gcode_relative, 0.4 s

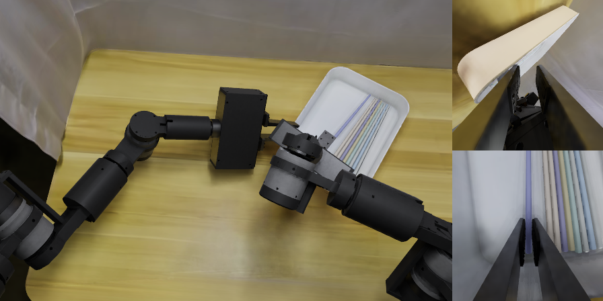R 471 -153 18, 34 -25 -91, -60 -80 -1, 7. L 511 -91 63, 20 -93 -31, 70 -9 71, 19. Camera 91 14 857, 42 3 -91, 7 -100 0

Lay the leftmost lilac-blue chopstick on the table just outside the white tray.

T1 G91 G1 X0.0 Y0.5 Z6.7 A0.0 B0.1 C0.0 S3.1
T2 G91 G1 X0.0 Y0.0 Z0.0 A0.0 B0.0 C0.0 S17.7
